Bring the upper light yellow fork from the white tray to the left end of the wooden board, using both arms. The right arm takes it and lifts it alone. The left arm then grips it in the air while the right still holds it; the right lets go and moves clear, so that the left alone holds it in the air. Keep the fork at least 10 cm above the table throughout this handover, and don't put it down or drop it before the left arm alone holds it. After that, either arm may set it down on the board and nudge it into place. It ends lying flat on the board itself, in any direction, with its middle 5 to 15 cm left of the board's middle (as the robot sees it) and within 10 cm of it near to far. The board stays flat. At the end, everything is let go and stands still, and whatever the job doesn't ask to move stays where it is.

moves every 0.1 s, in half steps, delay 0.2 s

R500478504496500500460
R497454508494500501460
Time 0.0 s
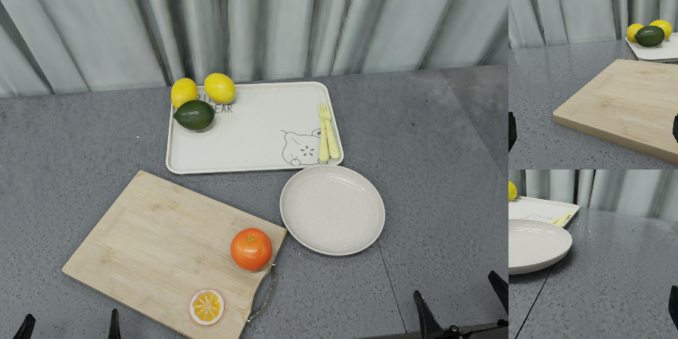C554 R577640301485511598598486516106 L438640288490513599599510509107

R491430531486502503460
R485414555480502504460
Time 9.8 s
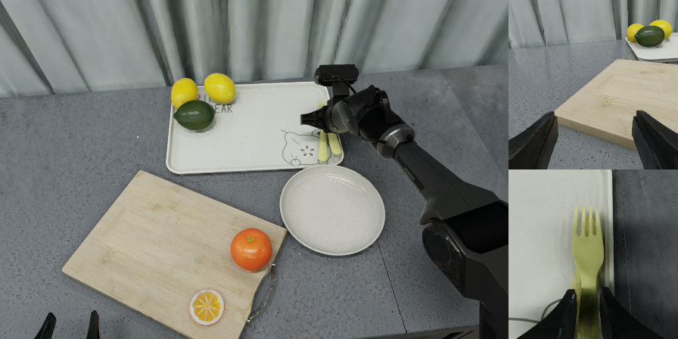C554 R542652394496579562600498509012 L438640288490513599599510509045

R407410414503434488490 L527438508484518525500
R397414397505424488490 L539428511481528532500
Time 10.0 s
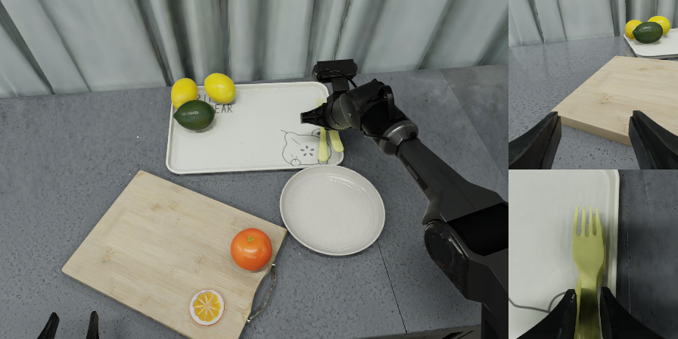C554 R539647391493580560598494519012 L439639288491517598599514506045

R397428389507422489490 L549428516477534534500
R404442381509420489490 L557434519475540536500
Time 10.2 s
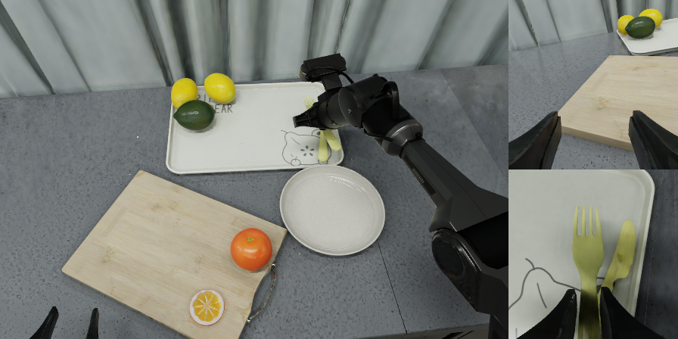C554 R531640384483579559592490539012 L442634288496522598597523499045

R408450378511420489490 L561440519475542536500
R415454376515420491490 L565446520479544536500
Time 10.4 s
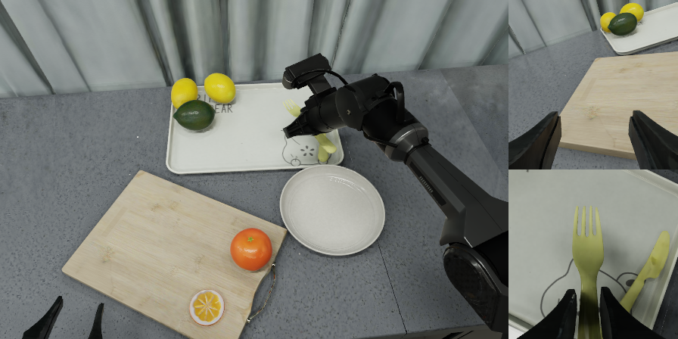C554 R525636378476579557584487553012 L445631289502527596595530489045

R417458374517420493490 L567452518481546534500
R421462371520422498490 L567454518483548535500
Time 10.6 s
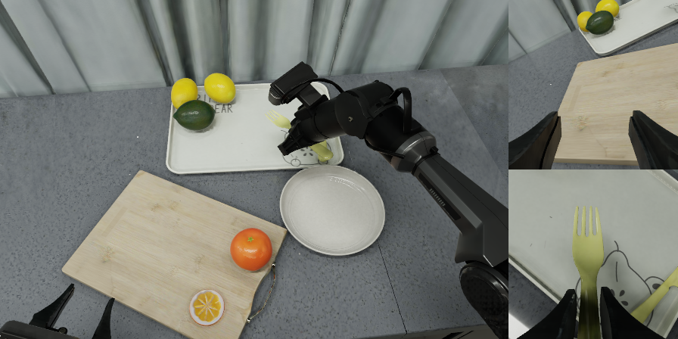C554 R517632366466579551565480574012 L452626291513536592588539472045

R423466369522422500490 L569456516485550533500
R432472365524424502490 L571458514489554529500
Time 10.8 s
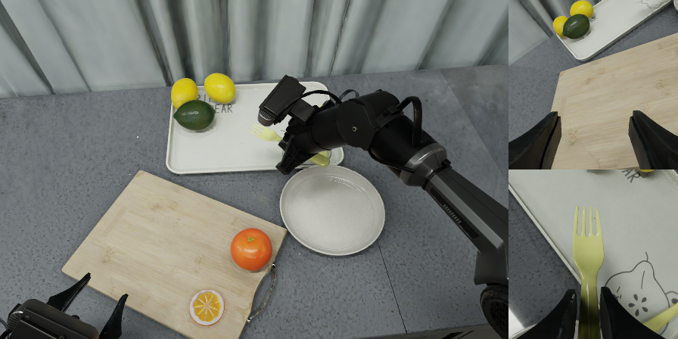C554 R511628356457577547546474585012 L457623292520543588579546459045

R436476362526424502490 L577458513490558525500
R447484369526430504490 L578460509494558520500
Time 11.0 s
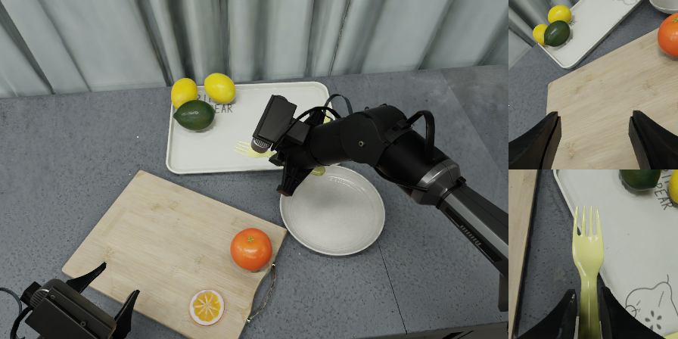C554 R507626348450575543532469590012 L460622293525548584570550450045

R453488377526436506490 L578460505495554514500
R461496392521446508490 L568466500497548510500
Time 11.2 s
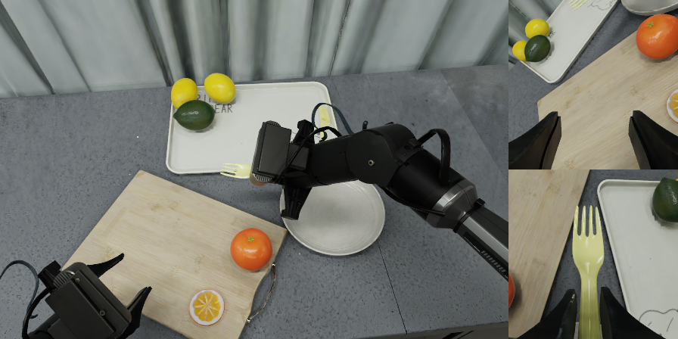C554 R503623335441572537507459591012 L467619294536554576554555436045

R466500405519454510490 L562468497497544506500
R473504419513462509490 L557470493498538504500
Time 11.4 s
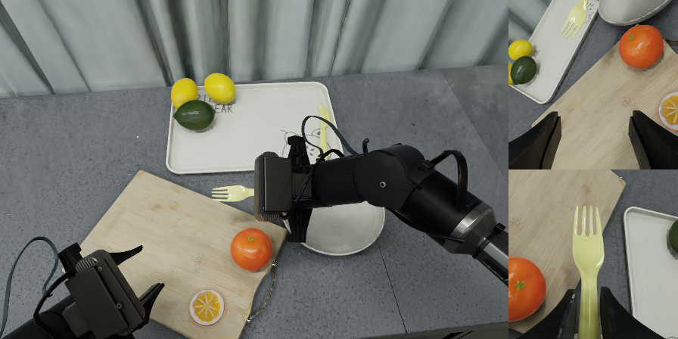C554 R501622328436569534495453588012 L470618295540556572545557431045

R476506430509468509490 L553472491498534500500
R479508446503476506490 L545474490498526498500
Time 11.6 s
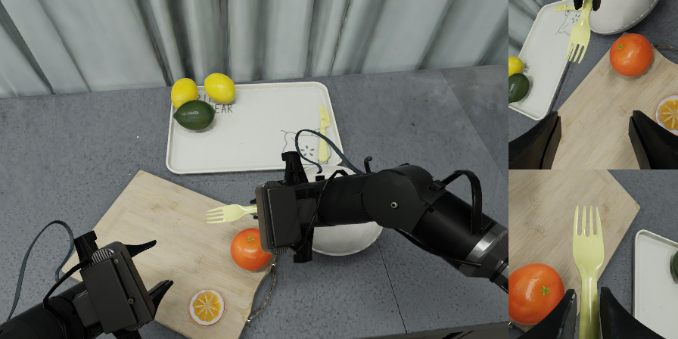C554 R499622320432566531484446583012 L473617296545558568535558427045

R480508458499482506490 L539476487496522496500
R480508472495490506490 L531478485497514492500
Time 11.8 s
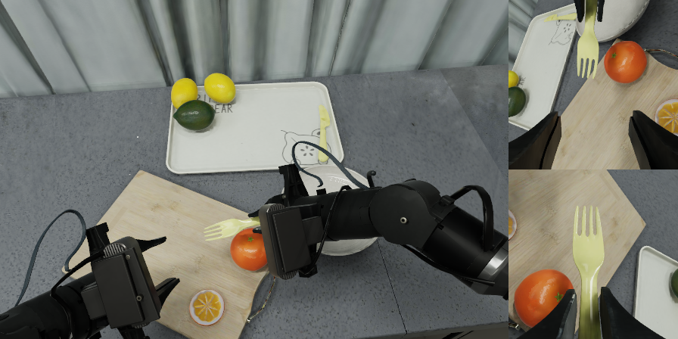C554 R499621314428564528476440577012 L476616296549560564526560424045

R481510482491496507490 L525480484497510492500
R481510488487498507490 L522482484497508490500
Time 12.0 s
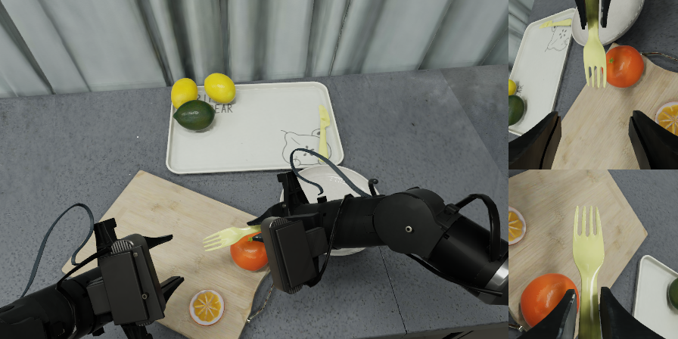C554 R499621312427563527473438574012 L477615296550560562523560423045

R483510490485498507490 L520482484497508490500
R483510490486498505490 L519482486497506490500
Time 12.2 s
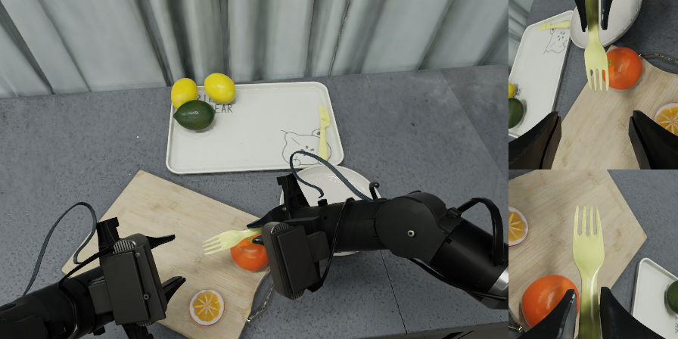C554 R499621312427563527474437573012 L478615296551560562522560423045

R483512492486500505490 L519482486495506490500
R487512493488500503490 L515486487497504492500
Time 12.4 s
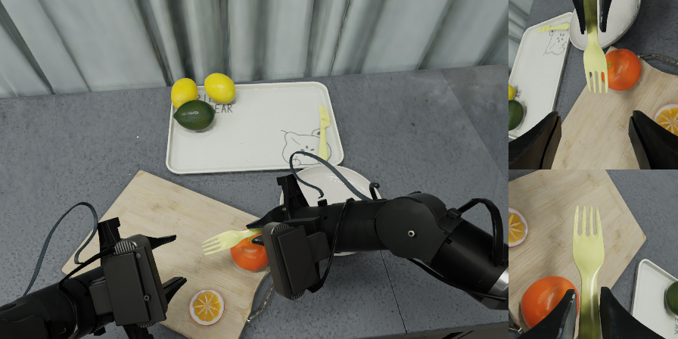C554 R498621312426562527474437573012 L478615296551560561522560423045

R488512495490500501490 L511490491497502494500
R492510495492498499490 L505496494
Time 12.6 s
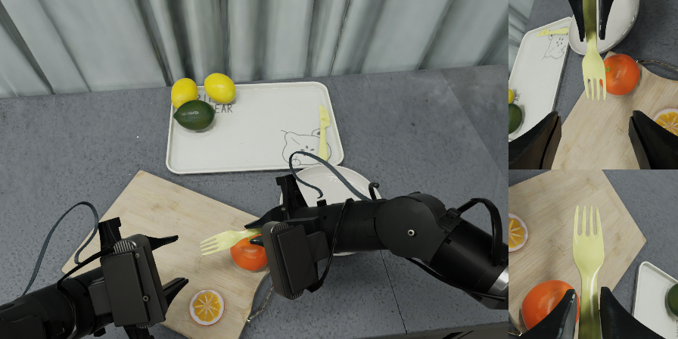C554 R498621311426562526475438575012 L479614295553559560522559422045

R496506498 L502498498
R498502498
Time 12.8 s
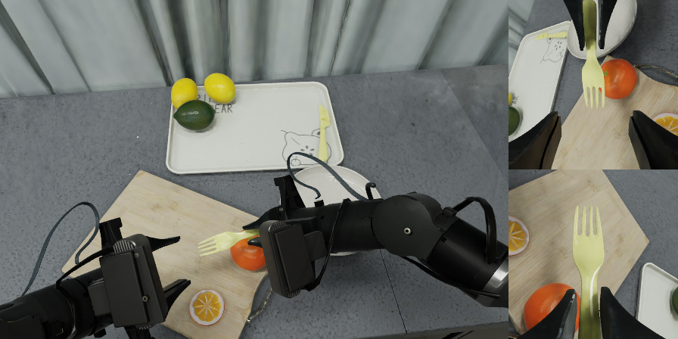C554 R497622311425562524475441576012 L480613295554559560523558422045

hold
hold
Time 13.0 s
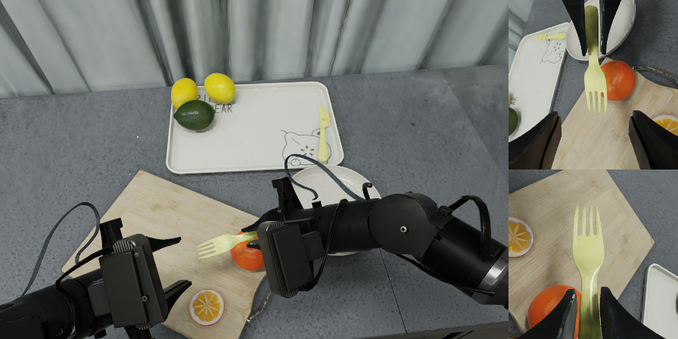C554 R497623311425563523474442577012 L480613294555559559523557421045

hold
hold
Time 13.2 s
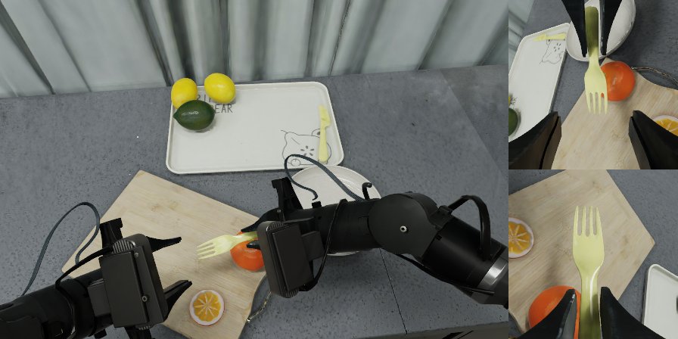C554 R497622311425563523474442577012 L480613294555559559523557421045

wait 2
L507508507
L515516513
L524526526502496498500
L529538537502494498500
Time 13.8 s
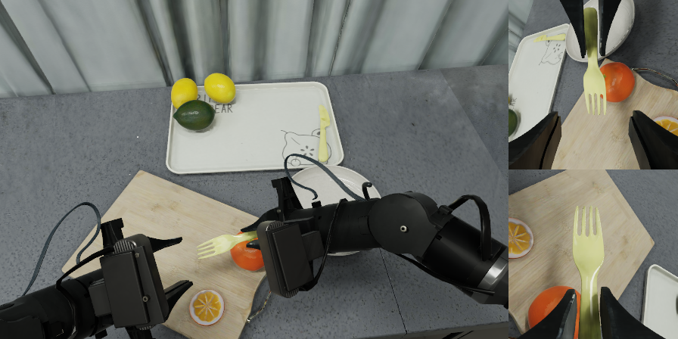C554 R497622311425563523474442577012 L481613294556559559523557421045

L530544543502492498500
L530544545504492498500
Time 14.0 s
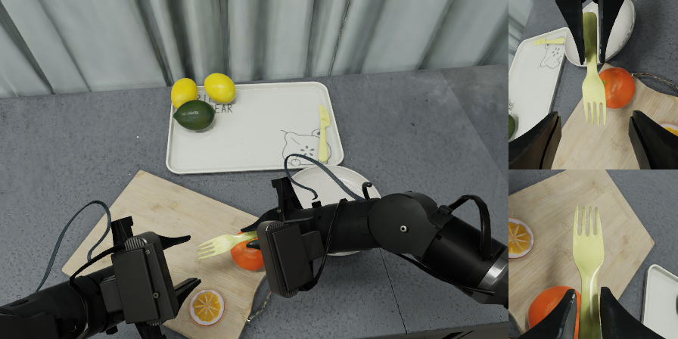C554 R497622311425563523474442577012 L484615297556558559524557421045

L526540542504494500500
L523530536506496501500
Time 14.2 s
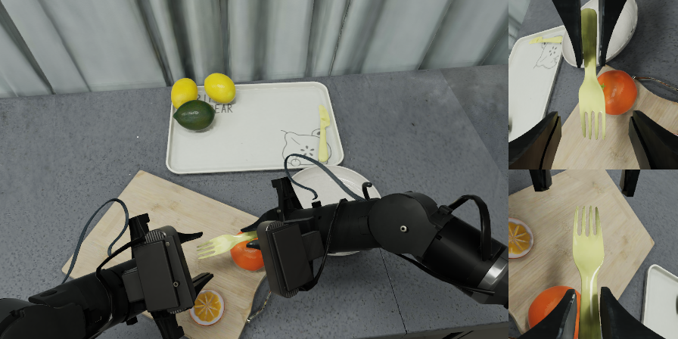C554 R497622311425563523474442577012 L486619300556559558525555420045

L518520528506498503500
L512514521506498503500
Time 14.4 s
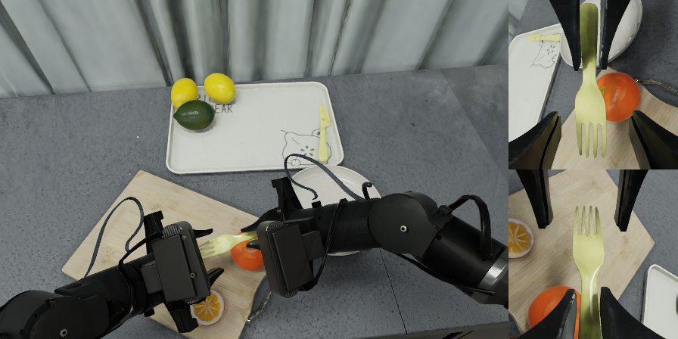C554 R497622311425563523474442577012 L490623303555559559526555421045

L505506512506498503500
L499500508506498503500
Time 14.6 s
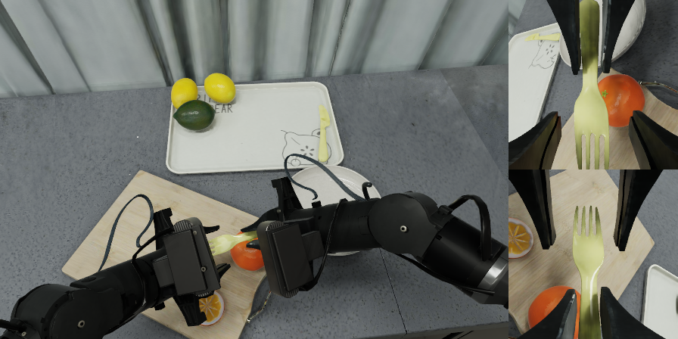C554 R497622311425563523474442577012 L491625305555559559527555421045

L496498504508498503500
L496498502508500503500
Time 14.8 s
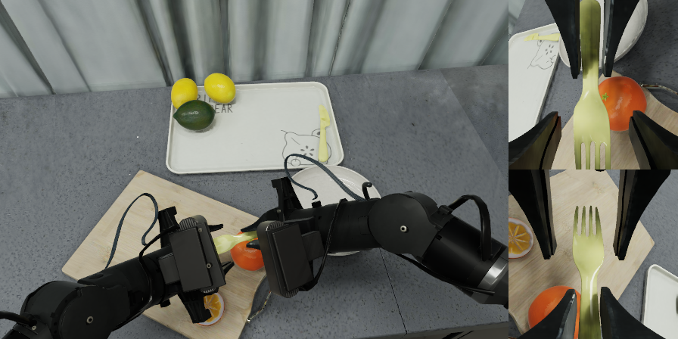C554 R497622311425563523474442577012 L492625306555559559527554420045

L496496502508500503500
L494496501508500503500
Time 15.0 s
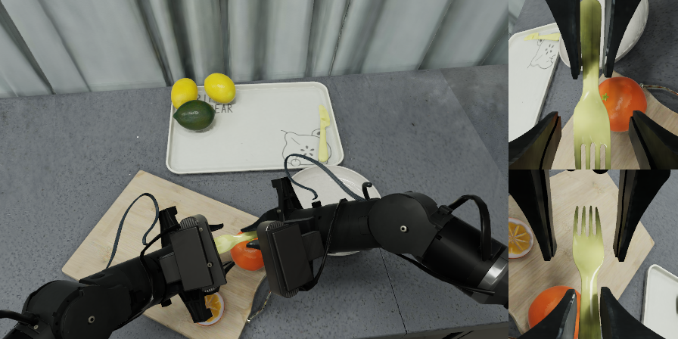C554 R497622311425563523474442577012 L492626306555559559528554421045

L496496500506500503500
L496496500
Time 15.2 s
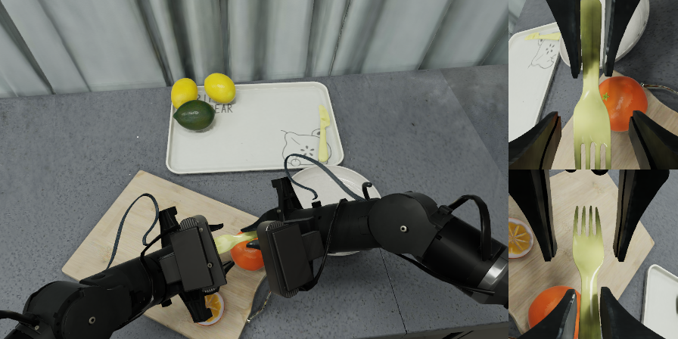C554 R497622311425563523474442577012 L492626306554559560528555421045

L498494498
L498494498
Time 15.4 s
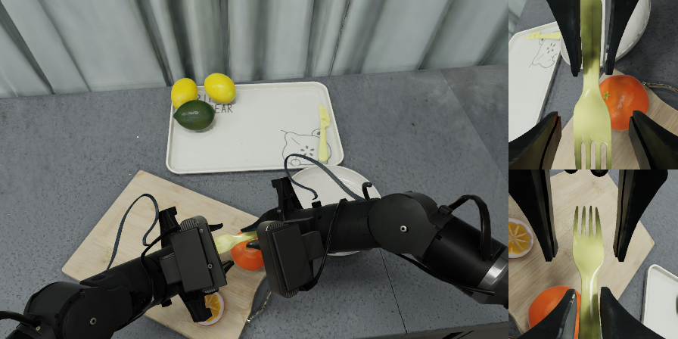C554 R497622311425563523474442577012 L491626306554559560527556422045

L498494500
hold
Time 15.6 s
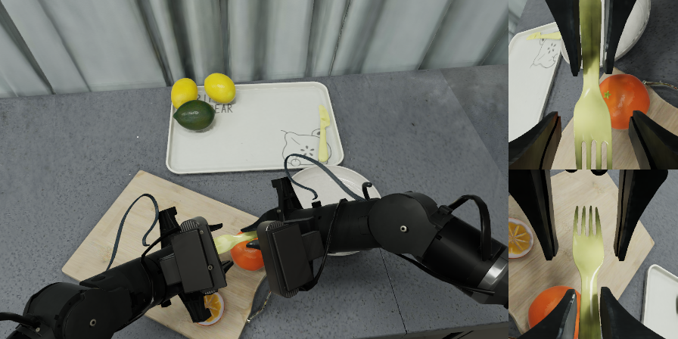C554 R497622311425563523474442577012 L491626306554558561526557422045

hold
hold
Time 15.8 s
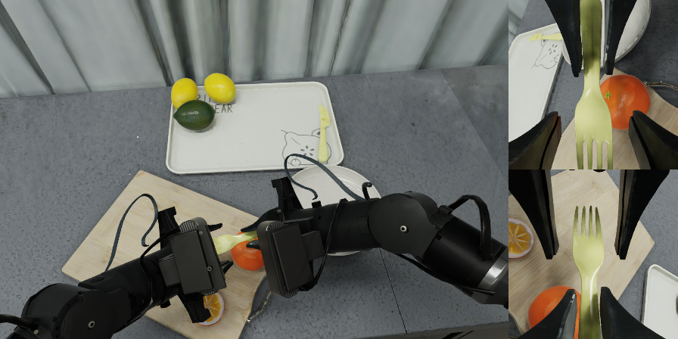C554 R497622311425563523474442577012 L491626306554558561526557422045

L500498500500500500460
L500500500500500500460
L500500500500500500470
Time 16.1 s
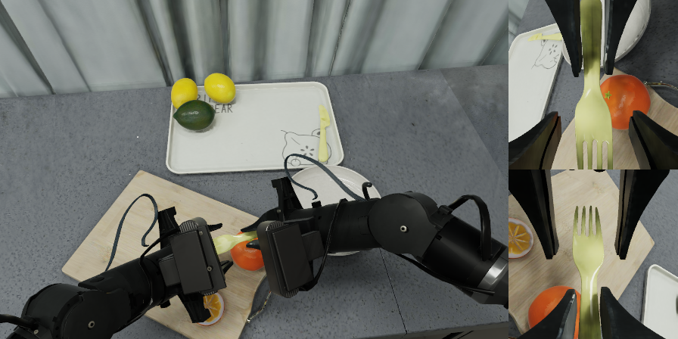C554 R497622311425563523474442577012 L491626306554558561526557422030

L500500500500500500477
L500500500500500500477
